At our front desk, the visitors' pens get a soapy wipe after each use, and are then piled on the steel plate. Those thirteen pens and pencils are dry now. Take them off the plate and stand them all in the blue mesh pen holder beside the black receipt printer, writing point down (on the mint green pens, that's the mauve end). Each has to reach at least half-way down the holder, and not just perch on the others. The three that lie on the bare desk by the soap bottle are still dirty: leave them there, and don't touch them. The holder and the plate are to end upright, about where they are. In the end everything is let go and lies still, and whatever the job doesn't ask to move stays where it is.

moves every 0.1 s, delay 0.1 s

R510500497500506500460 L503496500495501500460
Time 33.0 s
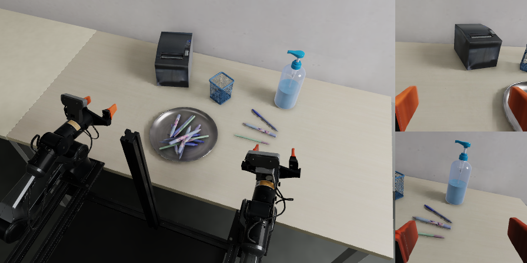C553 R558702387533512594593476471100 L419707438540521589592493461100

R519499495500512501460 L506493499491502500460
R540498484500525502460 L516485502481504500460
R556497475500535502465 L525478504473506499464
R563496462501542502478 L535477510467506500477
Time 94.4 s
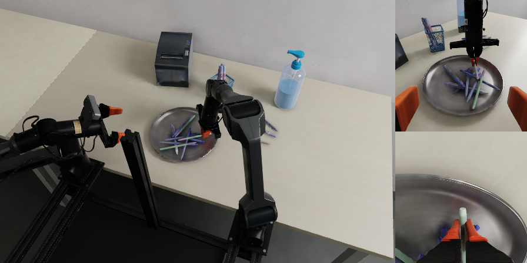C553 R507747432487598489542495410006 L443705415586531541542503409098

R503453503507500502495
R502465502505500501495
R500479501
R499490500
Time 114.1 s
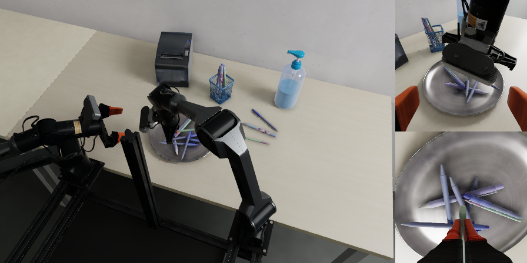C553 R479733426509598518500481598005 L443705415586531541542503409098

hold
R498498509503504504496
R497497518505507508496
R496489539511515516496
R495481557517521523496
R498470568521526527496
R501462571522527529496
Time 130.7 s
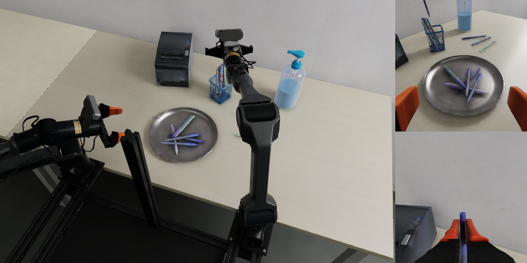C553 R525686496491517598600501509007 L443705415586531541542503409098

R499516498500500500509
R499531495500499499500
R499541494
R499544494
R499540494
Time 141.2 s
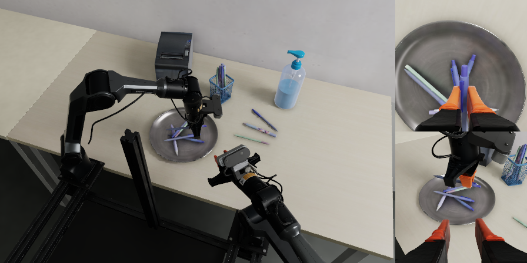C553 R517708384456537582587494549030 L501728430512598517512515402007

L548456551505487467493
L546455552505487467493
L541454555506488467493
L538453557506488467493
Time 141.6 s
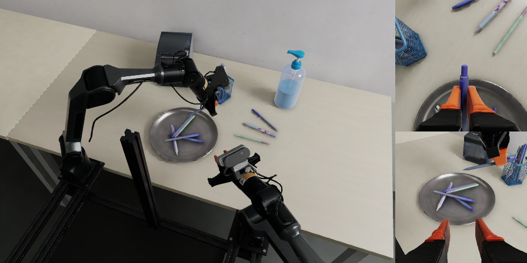C553 R517708384456537582587494549030 L517714446541587527531514406007

L533454560507488466493
L529454562507488466493
L522457564508488465493
L517458567509488464493
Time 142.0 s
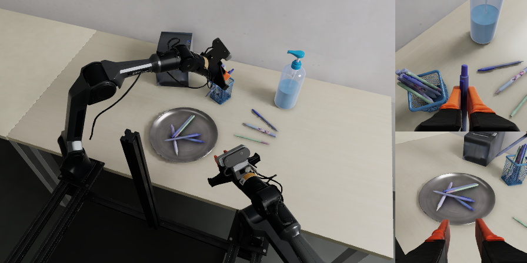C553 R517708384456537582587494549030 L526700463563568538545508411007

L508465566511489464493
L499473564512489465493
L489491555511490469493
L483506545510491473493
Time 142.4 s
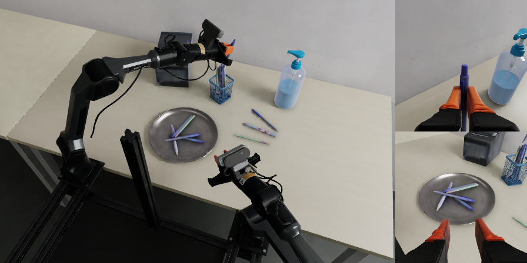C553 R517708384456537582587494549030 L530686483577534554558498418007

L484514530508494481493
L486516520506496487493
L491511511503498492493
L494506507501498495493
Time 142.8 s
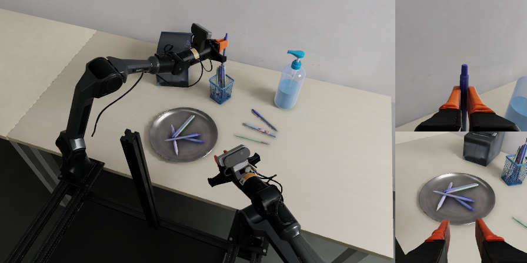C553 R517708384456537582587494549030 L525688495578509562563491423007

L496505505
L497506504
L497507504
L497507504
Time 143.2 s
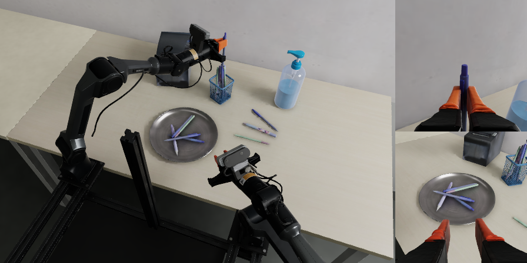C553 R517708384456537582587494549030 L525688495578506562563490423007

L498506504
L498505503
L499502502
hold
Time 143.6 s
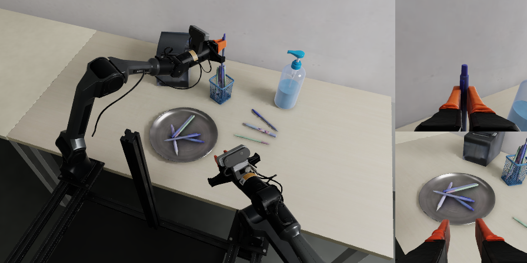C553 R517708384456537582587494549030 L524689496577506563563489423007

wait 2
L499514497501501501509
L498529494502501502500
L498540492502501502500
L500543492502502502500
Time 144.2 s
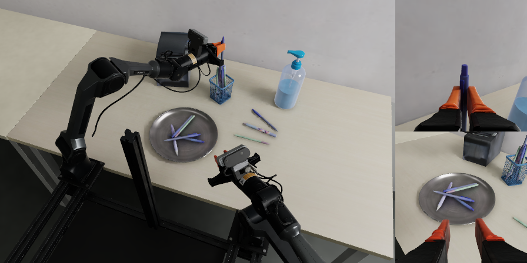C553 R517708384456537582587494549030 L523692496577505563563489423008

L501538491
L502533491
L503529490
L503528491
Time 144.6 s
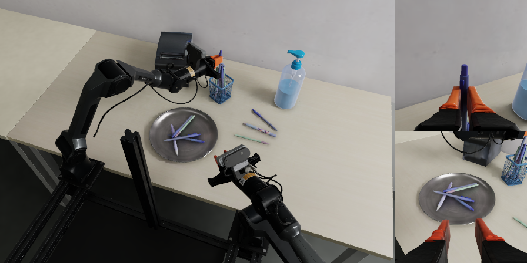C553 R517708384456537582587494549030 L522708494578506563563491423008

L503526492
L502524492500502500500
L502521493
L502518493
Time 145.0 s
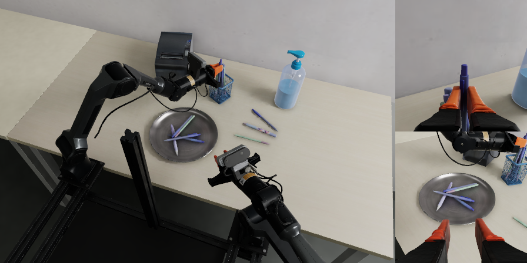C553 R517708384456537582587494549030 L522716492578506562562492422008

L503511494
L503506494
L503502495
L503501495
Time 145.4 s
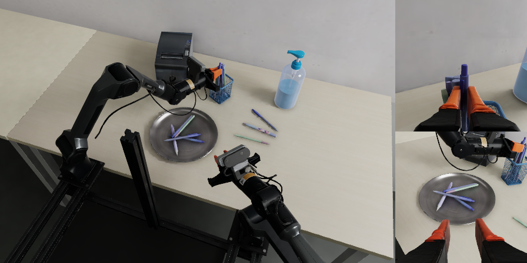C553 R517708384456537582587494549030 L522720492578505562562492422008

L503501495
L503501495
L503501496
L502500497
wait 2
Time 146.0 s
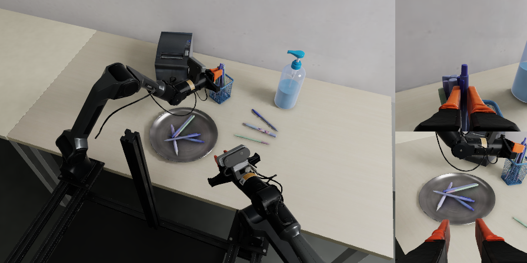C553 R517708384456537582587494549030 L522720491578505562562492422008

hold
L500500500500500500514
L500500500500500500509
hold
hold
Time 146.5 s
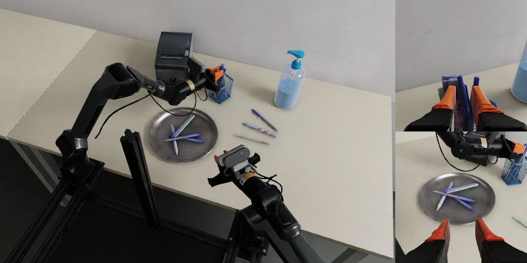C553 R517708384456537582587494549030 L522720491579505562562492422018

hold
hold
L497498497
L494496495
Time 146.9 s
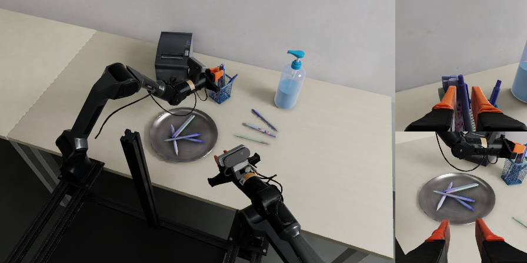C553 R517708384456537582587494549030 L522720491579506562562492422017

L488489489499501501500
L484479485499501501500
L492473486497501506500
L502473488494501511500
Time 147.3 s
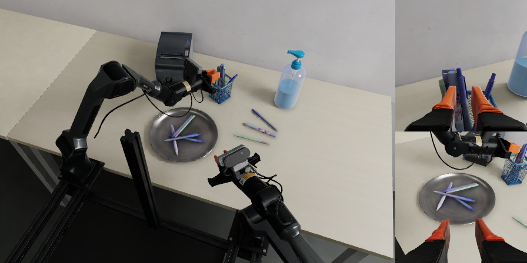C553 R517708384456537582587494549030 L518718487579509561561492421017

L511480487490503517512
L515484485489504521512
L513487481488504523506
L509490477488505525500
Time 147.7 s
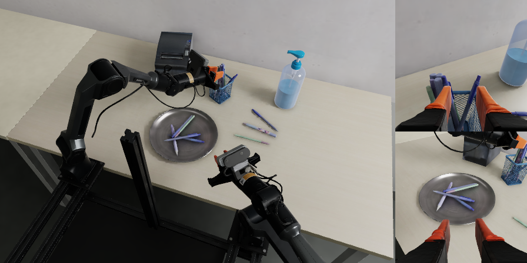C553 R517708384456537582587494549030 L521713483577530556560494420028

L502495469487506526500
L496498465486507527500
L488502458486508529500
L482504452485509530500
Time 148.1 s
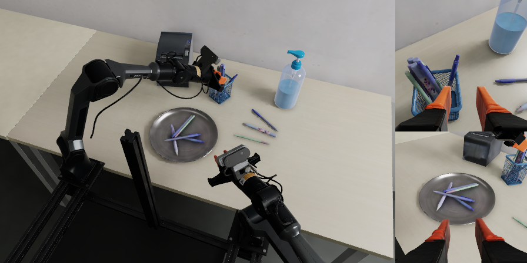C553 R517708384456537582587494549030 L522713473567560544555499417028

L472510446484510532500
L465514443483511534500
L458521442483511535500
L453525442484511534500
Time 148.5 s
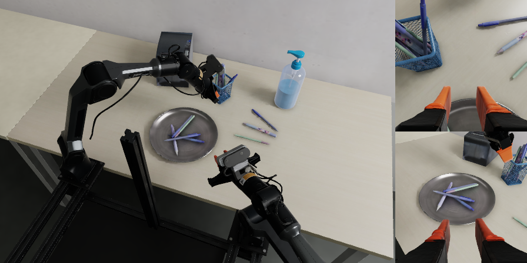C553 R517708384456537582587494549030 L515717458547584527547502412028

L452532448485509531500
L453536453486508528500
L461533465489506522500
L470528475492505516500
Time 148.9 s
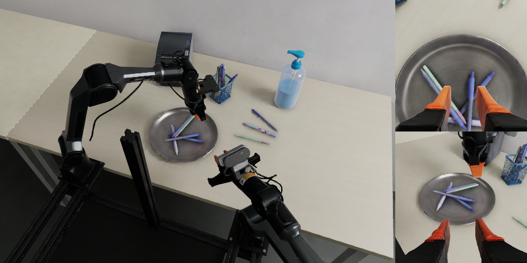C553 R517708384456537582587494549030 L501726441517598509537502407028

L482517486495503509500
L490508492497502505500
L495503495497501503500
L496502496498501503500
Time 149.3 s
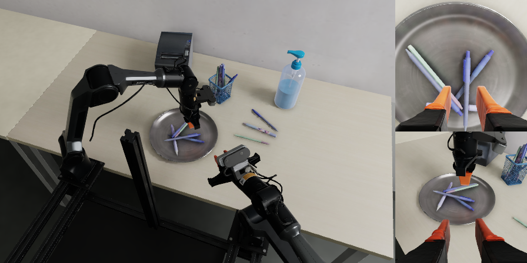C553 R517708384456537582587494549030 L494732435506600503534501406028

L496502496498501502500
L497502496498501502500
L497501497
L498501497
hold
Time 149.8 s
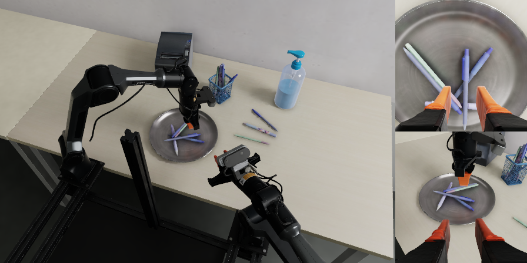C553 R517708384456537582587494549030 L494733435504600502533500406028

hold
hold
hold
L511509503500500501493
L522520506499500501493
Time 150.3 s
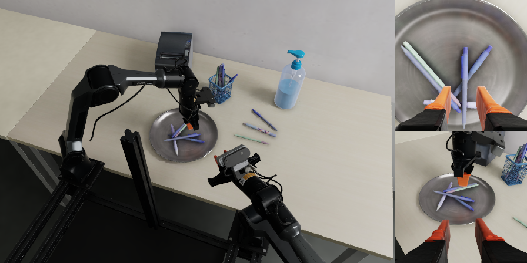C553 R517708384456537582587494549030 L494733434503600501533500405027

L520518505
L516523504499500502500
L514527503
L511529502499500502500
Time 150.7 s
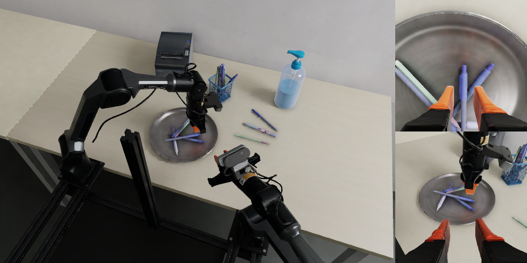C553 R517708384456537582587494549030 L499740436501600500532499405022

L507528501
L506522502500500500500
L506517503
L505510502
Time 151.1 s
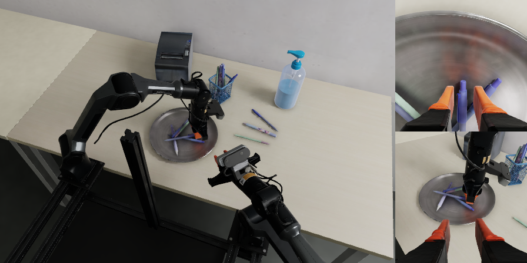C553 R517708384456537582587494549030 L500751435496600497532499405022

L504504502
L503501501
L503501501
L503501501501500498477
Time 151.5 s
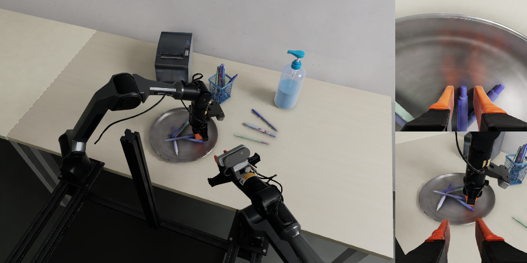C553 R517708384456537582587494549030 L500752435496600498532499405022

L503501501501499498477
L502501501501499499492
L501501501500500500493
L501501501500500500493
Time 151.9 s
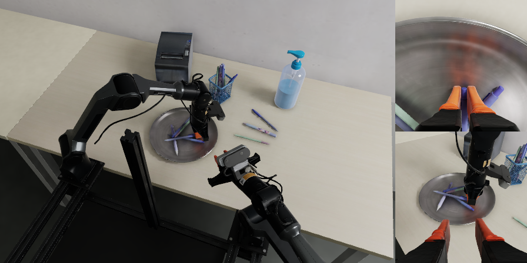C553 R517708384456537582587494549030 L501752436497600498532499405007

L500501501500500500493
L501492501
L501483501501500499493
L501472500501500497493
L501462501502500496493
L500453501503500494493
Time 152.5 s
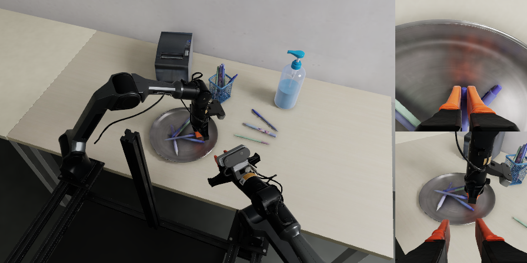C553 R517708384456537582587494549030 L501751436499600498532499405007

L498450500503500493493
L497463500502500496493
L495479499
L494491499
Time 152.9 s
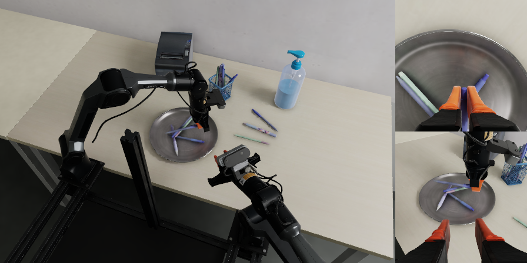C553 R517708384456537582587494549030 L503737436508600502531500405007

L495493499
L496493500
L496493500
L497493500
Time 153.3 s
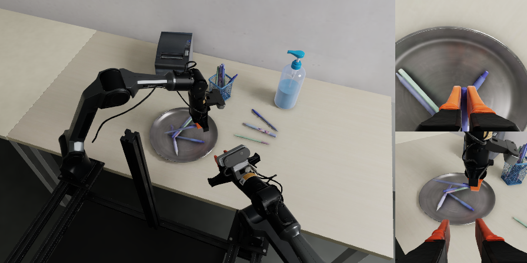C553 R517708384456537582587494549030 L502737436506600502531500405007

L499494501
L501495501
L502497501
hold
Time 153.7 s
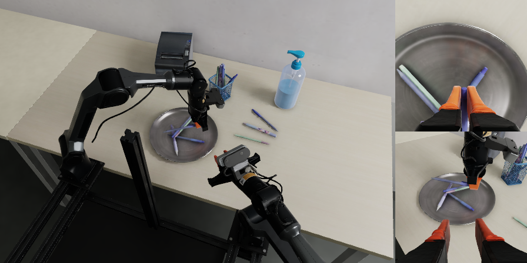C553 R517708384456537582587494549030 L501735435506600501531499405007

hold
hold
hold
L505494505501499497493
L510487509502498494493
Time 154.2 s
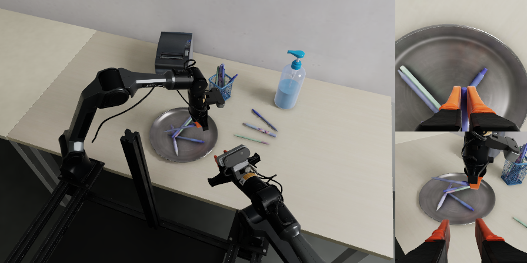C553 R517708384456537582587494549030 L502735436506600502531499405007

L522472521505495487493
L531459532508492481493
L537450543510491476493
L540447548512490472493
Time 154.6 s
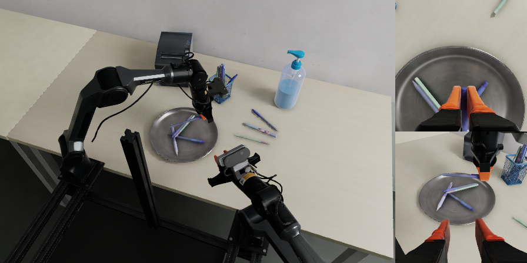C553 R517708384456537582587494549030 L509726441519598507536500407007

L538446552513489471493
L537446553513489470493
L534444555514489468493
L531443557515489467493
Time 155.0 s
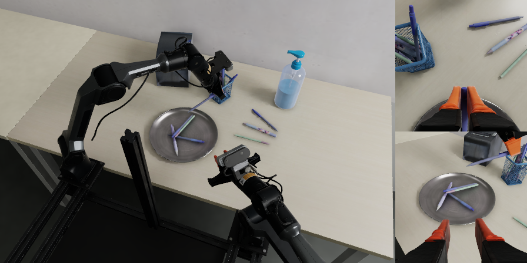C553 R517708384456537582587494549030 L521710457546586524547499412007

L527441559516489465493
L523439560517489464493
L516442558518490463493
L510447555519490463493
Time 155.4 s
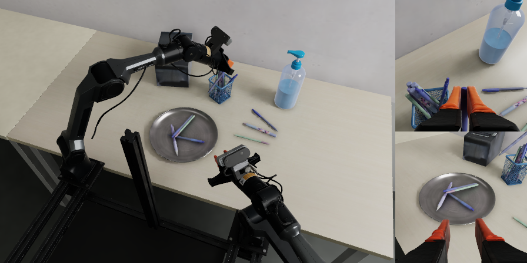C553 R517708384456537582587494549030 L530693476569558543556495418007

L501463548518491466493
L495475541516493468493
L489493531515495473493
L485506523513496477493
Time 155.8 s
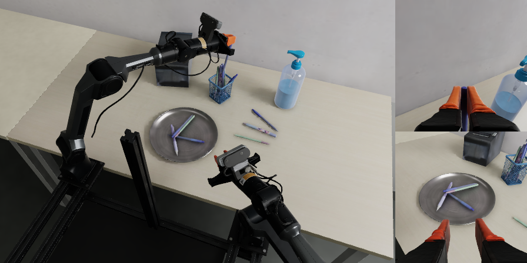C553 R517708384456537582587494549030 L531680490578524558561489422007

L485514514510497483493
L487516509506498488493
L491511506503498493493
L494506504501498496493
